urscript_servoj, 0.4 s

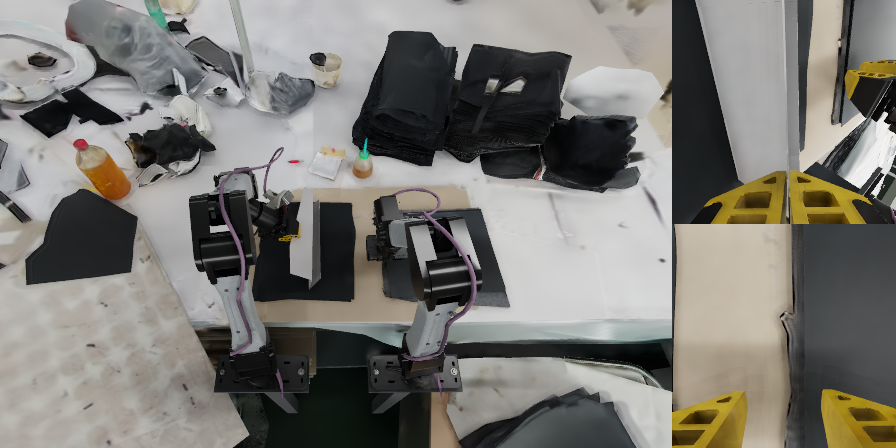R joints 9 103 46 -17 1 6, 322 -125 47, 27 2 -96, 6 -100 0, 39. L joints 8 117 76 -61 43 14, 335 108 127, -5 -69 -72, 0 -72 69, 0. Camera -151 19 1009, 51 -1 -86, 0 -100 1
servoj([0.1571, 1.8038, 0.7953, -0.2907, 0.0260, 0.0963]) # right
rq_move(148) # right
servoj([0.1440, 2.0350, 1.3200, -1.0569, 0.7432, 0.2389]) # left
rq_move(254) # left

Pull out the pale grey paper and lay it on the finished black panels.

servoj([0.1388, 1.7750, 0.7960, -0.2353, 0.0294, 0.0806]) # right
rq_move(146) # right
servoj([0.0750, 2.0014, 1.2367, -0.9146, 0.7845, 0.1266]) # left
rq_move(255) # left
